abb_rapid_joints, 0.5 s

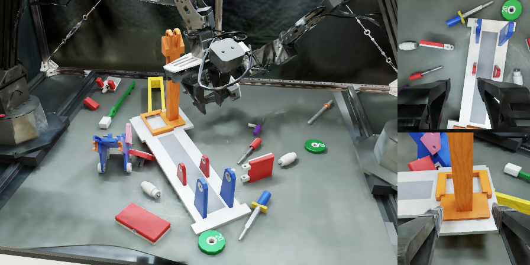R joints -36 31 15 -86 -64 39, 125 45 105, -53 81 -27, 82 57 10, 45. L joints -10 20 -17 0 74 38, -79 -26 201, -7 -22 -97, -67 74 -12, 34. Camera -745 -87 587, 82 11 -56, 13 -99 0
T_ROB_R: MoveAbsJ [-35.6,31.1,15.3,-86.1,-63.7,38.9], vmax, fine, tool0;
T_ROB_R: g_MoveTo 45.1;
T_ROB_L: MoveAbsJ [-9.6,20.0,-17.0,-0.1,73.8,37.9], vmax, fine, tool0;
T_ROB_L: g_MoveTo 34.2;

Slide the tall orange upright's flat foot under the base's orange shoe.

T_ROB_R: MoveAbsJ [-35.6,30.8,15.2,-85.8,-63.7,38.6], vmax, fine, tool0;
T_ROB_R: g_MoveTo 44.2;
T_ROB_L: MoveAbsJ [-18.6,27.2,-15.5,-6.4,68.6,37.3], vmax, fine, tool0;
